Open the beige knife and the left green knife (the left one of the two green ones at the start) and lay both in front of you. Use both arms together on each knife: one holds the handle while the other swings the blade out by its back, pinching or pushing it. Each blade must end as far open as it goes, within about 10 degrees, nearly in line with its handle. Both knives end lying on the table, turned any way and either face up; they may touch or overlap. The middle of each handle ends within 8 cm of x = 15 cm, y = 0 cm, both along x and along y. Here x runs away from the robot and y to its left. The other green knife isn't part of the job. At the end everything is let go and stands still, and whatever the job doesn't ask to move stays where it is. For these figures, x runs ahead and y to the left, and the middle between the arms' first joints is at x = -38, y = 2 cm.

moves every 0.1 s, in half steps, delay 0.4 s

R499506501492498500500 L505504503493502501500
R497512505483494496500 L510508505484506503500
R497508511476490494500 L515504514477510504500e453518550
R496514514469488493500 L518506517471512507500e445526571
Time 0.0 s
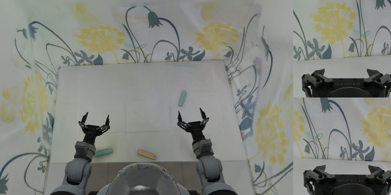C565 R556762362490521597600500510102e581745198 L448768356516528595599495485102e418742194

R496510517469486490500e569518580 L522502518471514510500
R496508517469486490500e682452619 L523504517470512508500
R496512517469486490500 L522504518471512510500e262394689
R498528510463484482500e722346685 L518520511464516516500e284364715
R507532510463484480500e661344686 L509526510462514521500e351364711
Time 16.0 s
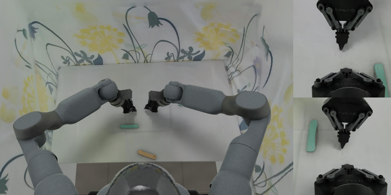C565 R499807375455588514501484599000e598689324 L492808367542591501501500400000e395711310

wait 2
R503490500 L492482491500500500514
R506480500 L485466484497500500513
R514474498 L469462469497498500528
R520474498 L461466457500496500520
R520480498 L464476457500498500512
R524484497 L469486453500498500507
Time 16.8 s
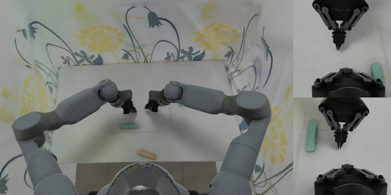C565 R500806375455588515501484599000e598688324 L491807365542591500501499400006e393710308

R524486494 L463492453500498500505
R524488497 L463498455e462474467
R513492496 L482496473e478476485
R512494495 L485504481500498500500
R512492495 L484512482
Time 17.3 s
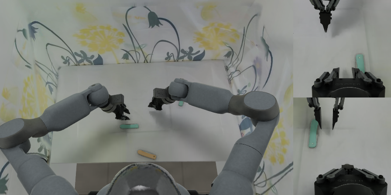C565 R506801376455588515501484599000e603684321 L481801353541591500503498400033e383706300

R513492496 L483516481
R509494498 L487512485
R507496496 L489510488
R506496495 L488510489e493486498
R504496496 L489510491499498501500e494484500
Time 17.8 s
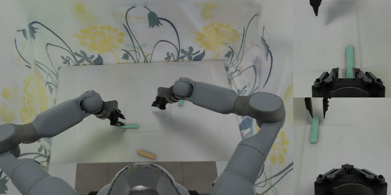C565 R510799376455588515501484599000e606682320 L477802348542591500504498400034e377703295

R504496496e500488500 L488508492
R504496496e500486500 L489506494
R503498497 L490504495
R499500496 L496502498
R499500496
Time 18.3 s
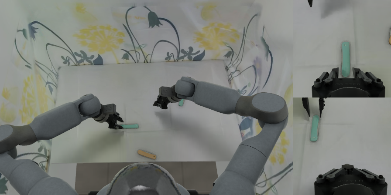C565 R511798376455588515501484599000e607681319 L475805345542591500505497400034e376701294

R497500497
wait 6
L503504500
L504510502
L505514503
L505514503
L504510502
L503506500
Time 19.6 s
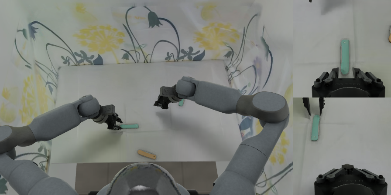C565 R512797375455588515501484599000e607680319 L474806345542591500505497400034e376701293

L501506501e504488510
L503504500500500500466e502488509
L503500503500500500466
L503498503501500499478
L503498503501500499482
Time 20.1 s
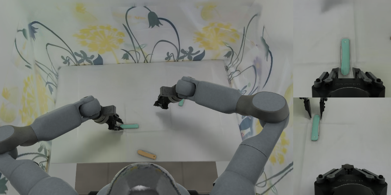C565 R512797375455588515501484599000e607680319 L474809345542591500506497400034e376702294

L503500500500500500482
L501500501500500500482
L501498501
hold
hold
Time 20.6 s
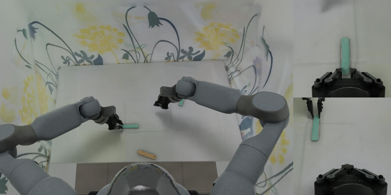C565 R512797375455588515501484599000e607680319 L474809345542591500505498400019e377701295

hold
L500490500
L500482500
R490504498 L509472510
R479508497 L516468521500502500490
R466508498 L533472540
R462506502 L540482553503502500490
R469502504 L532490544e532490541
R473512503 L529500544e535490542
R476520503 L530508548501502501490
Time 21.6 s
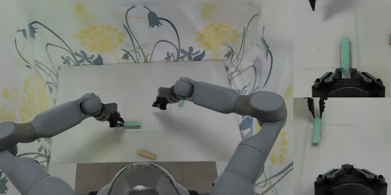C565 R509798375455588514501484599000e605681320 L477804347542591499504497400019e378700297

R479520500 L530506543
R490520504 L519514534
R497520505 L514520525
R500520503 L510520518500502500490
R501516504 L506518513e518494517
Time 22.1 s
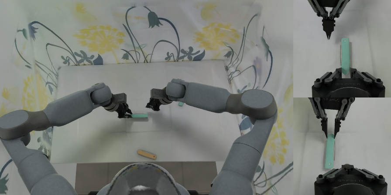C565 R501801374455588514500484599000e600684323 L487802359542591500502499400019e387699308

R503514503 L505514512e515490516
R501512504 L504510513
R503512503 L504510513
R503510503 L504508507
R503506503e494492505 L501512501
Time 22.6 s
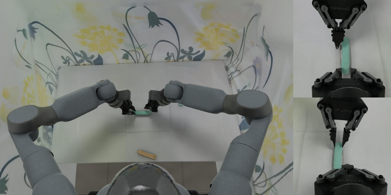C565 R499805374455588514501484599000e598686324 L491806364542591499501499400019e393701313

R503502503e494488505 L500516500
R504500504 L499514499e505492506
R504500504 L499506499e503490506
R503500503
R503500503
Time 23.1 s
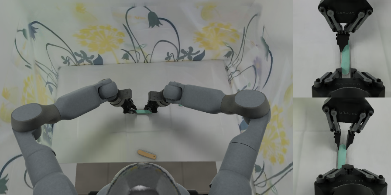C565 R499807374455588514501485599000e597687325 L492808366542591500501499400019e395700314

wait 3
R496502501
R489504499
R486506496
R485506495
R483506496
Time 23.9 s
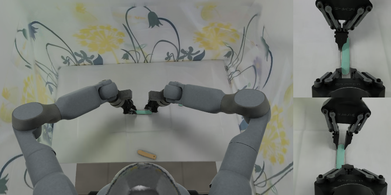C565 R499807375455588515501484599000e596686325 L492809366542591500501499400019e396700315

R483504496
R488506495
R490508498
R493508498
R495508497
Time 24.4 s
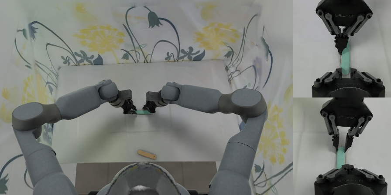C565 R497809374455588515501484599000e594687326 L492809366542591500501499400019e396700315

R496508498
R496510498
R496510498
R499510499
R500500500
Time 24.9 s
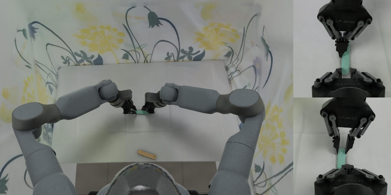C565 R495810374455588515501484599000e593689326 L492809366542591500501499400019e396700315

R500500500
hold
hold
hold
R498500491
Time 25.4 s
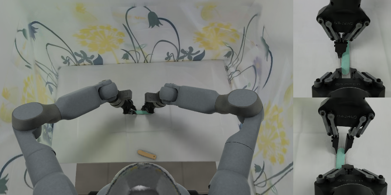C565 R495811375455588515501484599000e592689327 L492809366542591500501499400019e396700315

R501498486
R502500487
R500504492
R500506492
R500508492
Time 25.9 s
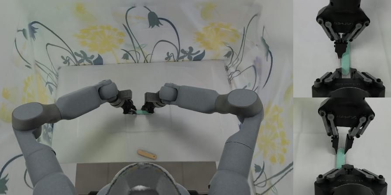C565 R495811375455588515501484599000e592689327 L492809366542591500501499400019e396700315

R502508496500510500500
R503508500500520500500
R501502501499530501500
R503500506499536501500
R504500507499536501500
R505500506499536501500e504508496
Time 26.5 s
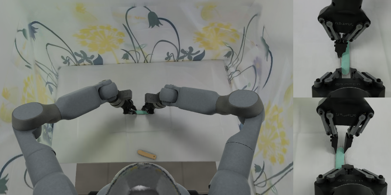C565 R496812376457588519509483598000e594691326 L492809366542591500501499400019e396700315

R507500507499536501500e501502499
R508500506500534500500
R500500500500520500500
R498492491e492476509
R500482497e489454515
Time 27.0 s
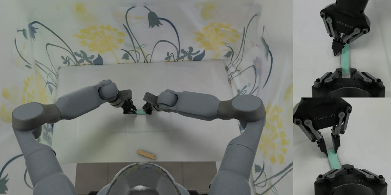C565 R499812380466588533542484589000e596694324 L492809366542591500501499400019e396700315

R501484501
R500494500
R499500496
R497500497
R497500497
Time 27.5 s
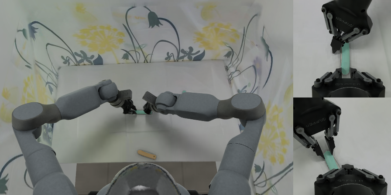C565 R500810380468588536550484585000e595692325 L492809366542591500501499400019e396700315

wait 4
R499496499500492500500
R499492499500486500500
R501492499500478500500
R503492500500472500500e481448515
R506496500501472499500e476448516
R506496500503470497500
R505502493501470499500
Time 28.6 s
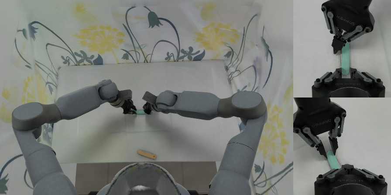C565 R498809378465588532543484589000e595689325 L492809366542591500501499400019e396700315

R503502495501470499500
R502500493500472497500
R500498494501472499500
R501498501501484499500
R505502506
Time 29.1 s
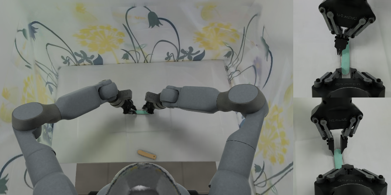C565 R497808375457588521516484597000e591680328 L492809366542591500501499400019e396700315

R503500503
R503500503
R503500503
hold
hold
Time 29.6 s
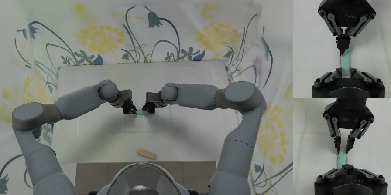C565 R496808374455588515501484599000e588678329 L492809366542591500501499400019e396700315

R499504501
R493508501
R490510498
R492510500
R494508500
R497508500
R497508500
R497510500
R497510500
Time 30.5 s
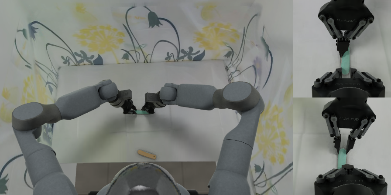C565 R495810374456588515501484599000e587679330 L492809366542591500501499400019e396700315

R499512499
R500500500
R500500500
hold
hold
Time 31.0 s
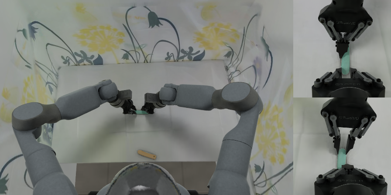C565 R495811374455588515501483599000e586680330 L492809366542591500501499400019e396700315

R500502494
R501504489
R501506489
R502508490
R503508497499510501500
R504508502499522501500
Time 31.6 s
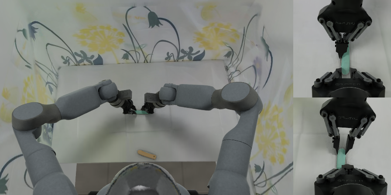C565 R495811374455588516501483599000e586680330 L492809366542591500501499400019e396700315

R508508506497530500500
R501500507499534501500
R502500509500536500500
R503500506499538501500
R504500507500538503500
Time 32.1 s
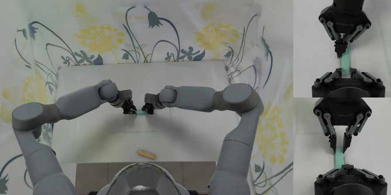C565 R496812376457588520512483598000e588682329 L492809366542591499501499400019e396700315

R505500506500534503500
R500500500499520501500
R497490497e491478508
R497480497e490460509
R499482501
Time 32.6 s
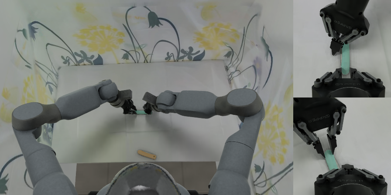C565 R499812380467588534545483587000e592687327 L492809366542591500501499400019e396700315

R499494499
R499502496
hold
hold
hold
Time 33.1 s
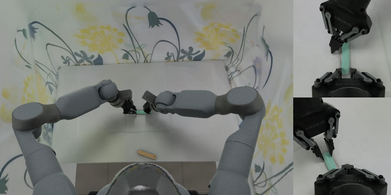C565 R499810380469588536551484585000e591685328 L492809366542591500501499400019e396700315

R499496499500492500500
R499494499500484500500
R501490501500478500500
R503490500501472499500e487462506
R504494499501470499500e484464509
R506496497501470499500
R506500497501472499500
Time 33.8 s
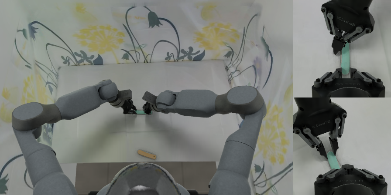C565 R498809378465588532543485589000e591683328 L492809366542591500501499400019e396700315

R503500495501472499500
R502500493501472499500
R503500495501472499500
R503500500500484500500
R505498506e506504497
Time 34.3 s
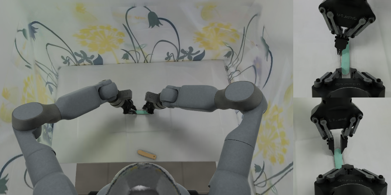C565 R497808375457588520513484598000e588676329 L492809366542591500501499400019e396700315

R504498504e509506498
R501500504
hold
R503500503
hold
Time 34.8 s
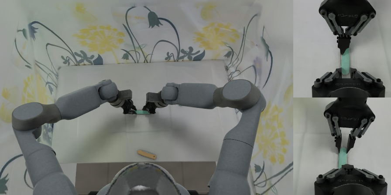C565 R497808373455588515501484599000e586675330 L492809366542591500501499400019e396700315

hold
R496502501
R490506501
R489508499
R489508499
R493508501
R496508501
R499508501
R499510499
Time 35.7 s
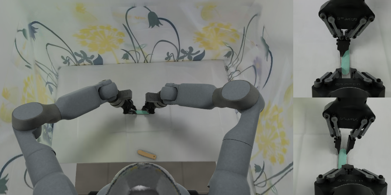C565 R495809373455588515501484599000e586677330 L492809366542591500501499400019e396700315

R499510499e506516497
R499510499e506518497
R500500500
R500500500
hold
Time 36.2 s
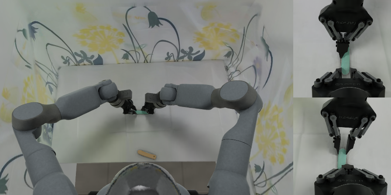C565 R495811374454588515501484599000e585678330 L492809366542591500501499400019e396700315

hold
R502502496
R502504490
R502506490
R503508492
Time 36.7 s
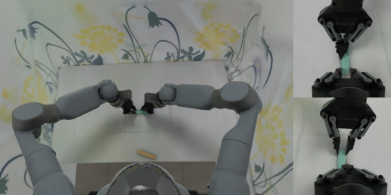C565 R494811374454588515501484599000e586680330 L492809366542591500501499400019e396700315

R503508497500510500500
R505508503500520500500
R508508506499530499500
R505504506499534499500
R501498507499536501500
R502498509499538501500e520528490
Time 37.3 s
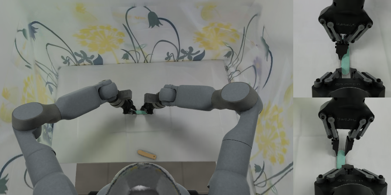C565 R494811375455587518507483598000e587681330 L492809366542591500501499400019e396700315

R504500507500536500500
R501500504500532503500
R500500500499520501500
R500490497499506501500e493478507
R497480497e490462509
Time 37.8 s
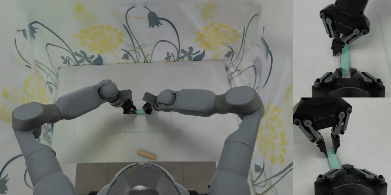C565 R498812380466588533542483589000e590685328 L492809366542591500501499400019e396700315

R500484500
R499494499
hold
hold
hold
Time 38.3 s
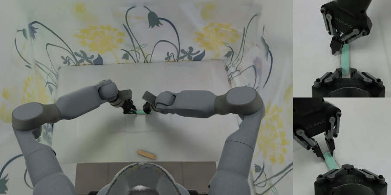C565 R499810380468588536550484585000e591685328 L492809366542591500501499400019e396700315

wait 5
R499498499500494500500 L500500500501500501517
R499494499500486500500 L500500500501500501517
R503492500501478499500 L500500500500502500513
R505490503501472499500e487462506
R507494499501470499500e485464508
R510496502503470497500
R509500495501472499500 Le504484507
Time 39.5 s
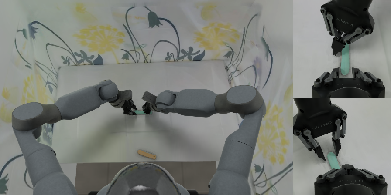C565 R498809378464588532540484590000e590681328 L492809366542591500501499400034e396699315

R507500496501472499500 Le504480507
R507500493501472499500
R507498496501472499500
R507500499500484500500
R505500509e506506497
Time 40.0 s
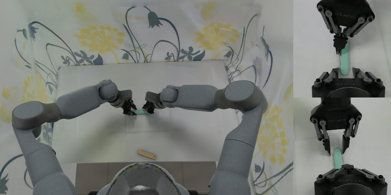C565 R497808375457588522516484597000e588676329 L492809366542591500501499400034e396698316

R504500504
R501500504
R503500503
R503500503
R503500503
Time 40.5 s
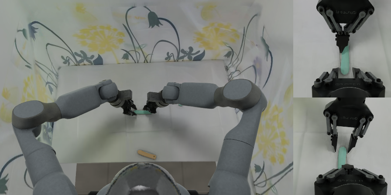C565 R497807374454588515500484599000e586674330 L492809366542591499501499400034e397698316

L504500502497498500500
L505498503496496501500
L503504500
L501506501
L500512500
L500514500
L500500500
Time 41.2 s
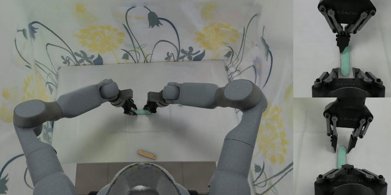C565 R498807374454588515501484599000e587674330 L493809366541591499502498400034e398698317

L500500500
hold
hold
hold
L496496496
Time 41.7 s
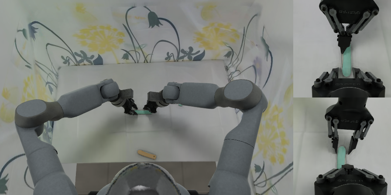C565 R498807374454588515501484599000e587674330 L493810367542591499502498400034e398698317

L495490494500498500500
L496490496
L500494500
hold
hold
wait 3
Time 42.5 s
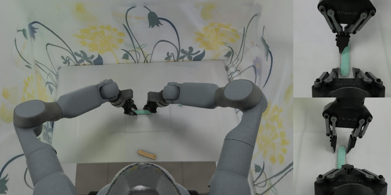C565 R498807374454588515501484599000e587674330 L493809366542591499503498400034e397698317

hold
L500498500
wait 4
L500500500500500500467
L500500500500500500467
L500500500500500500479
L500500500500500500483
L500500500500500500483
L500500500500500500483
hold
